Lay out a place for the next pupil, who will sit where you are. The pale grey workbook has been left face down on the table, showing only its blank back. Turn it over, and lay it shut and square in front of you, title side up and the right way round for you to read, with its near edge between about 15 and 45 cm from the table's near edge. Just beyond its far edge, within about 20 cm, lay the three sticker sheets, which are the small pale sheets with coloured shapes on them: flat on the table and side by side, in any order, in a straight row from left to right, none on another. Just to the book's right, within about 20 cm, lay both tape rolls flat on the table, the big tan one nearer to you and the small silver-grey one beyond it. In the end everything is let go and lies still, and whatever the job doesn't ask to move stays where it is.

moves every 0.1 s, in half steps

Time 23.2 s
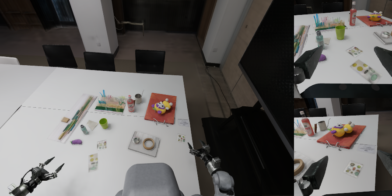C546 R584738375472527592596499529089e599747220 L359735339544523587589500455089e390724212

R489504501498492496461 L519506510497506504500
R478510501496484493461 L540512520497510506500
R470516503495480491470e565454506 L558516528495514507500
R462520502495480491489e570446508 L563518530493514508500e484472500
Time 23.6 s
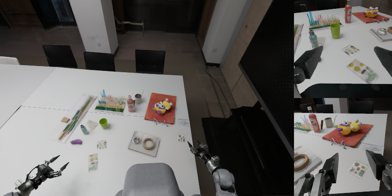C546 R579739375464530588592496539051e606743221 L366737343548527583586502449089e389723213

R460526501493480490500 L567518532493514508500e482466500
R459524499494480492500 L568522530493514508500
R460520501494480494500e556456524 L568522530495514507500
R459520504496480493500e561450529 L566520530495514507500
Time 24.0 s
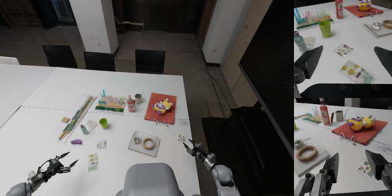C546 R571743376454535582586493551051e616735225 L378741349554533577581504442089e385718214

R460526501494480489500 L566518530495514507500
R459526499493480490500 L566518530496512509500
R458520502494478492500 L566518530496512509500
R459518504495480491500e550458546 L569518531495514507500e473476526
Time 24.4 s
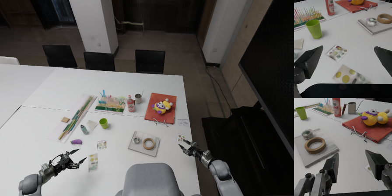C546 R563747376445541573577490563051e625728233 L391745355558539572576507435089e382716218

R459518504495480491500e549452549 L569518531495514507500e471474531
R457522500495478491500 L567520528493514508500
R460522501495480491500 L566522526493514508500
R461520503495480491500 L565520529495514507500
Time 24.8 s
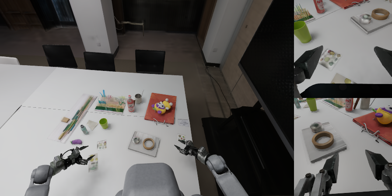C546 R555752376438547563567488574051e634720243 L403749361562545564569508428089e376711225

R458518502496480493500e538450563 L565520529495514507500
R459518504496480493500e537442569 L565520529493514508500
R461522503495480491500 L565520529493514508500
R462520502495480491500 L565518529495514507500
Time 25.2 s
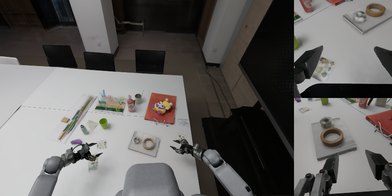C546 R546755376432551553555488583051e640710256 L416753367565551557562509422089e370704235

R462518502494480489500 L564520527495512507500
R463518504494480489500 L564520527495512507500
R464518505497480490500 L566520526493514508500
R463516506498480492500 L564520527493514508500
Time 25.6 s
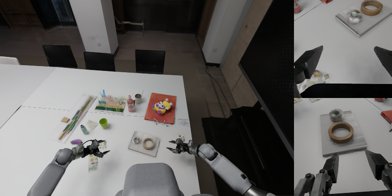C546 R539760376430558541541487590051e642705270 L428757373566557549554509417089e365694249

R456510510497480495500 L562520528495514507500
R454506511497480495500 L562522526495514507500
R456506510497482495500 L559526525493512508500
R456508507497482495500 L559526525493512508500
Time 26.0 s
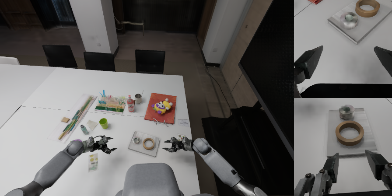C546 R531763376428563529528488595051e637719279 L441760379567562541546508412089e364680269

R456512507497480495500 L558526528493512508500
R456512507497480495500 L558524528493512508500
R456512507496482493500e474516566 L558522528494512510500
R456512507496482493500e472510567 L559522530496512509500
